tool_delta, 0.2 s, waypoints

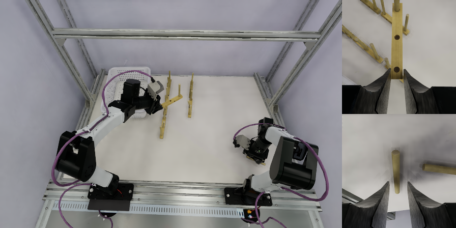R 422 910 340, -1 100 -2, 46 2 89, 26. L -61 732 548, 74 47 48, 55 -1 -84, 18. Camera 928, -1 83 56, 100 1 0

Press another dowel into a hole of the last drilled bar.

R499500505499500500501 L500500500500500500482
